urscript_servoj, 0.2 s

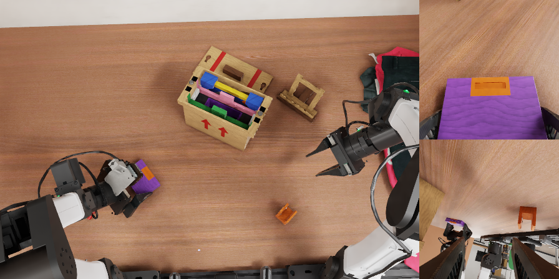R joints -19 107 68 -77 -36 32, 257 -227 100, -14 67 -73, -88 -42 -23, 45. L joints 19 93 21 0 46 66, 254 208 14, 45 -62 -65, -81 -59 0, 90. Camera 24 31 896, 36 -1 -93, -4 -100 0
servoj([-0.3284, 1.8664, 1.1902, -1.3450, -0.6283, 0.5616]) # right
rq_move(128) # right
servoj([0.3368, 1.6207, 0.3644, -0.0039, 0.8066, 1.1504]) # left
rq_move(2) # left

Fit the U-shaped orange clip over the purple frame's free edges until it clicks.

rq_move(131) # right
servoj([0.3398, 1.6287, 0.3668, -0.0011, 0.8060, 1.1548]) # left
rq_move(113) # left
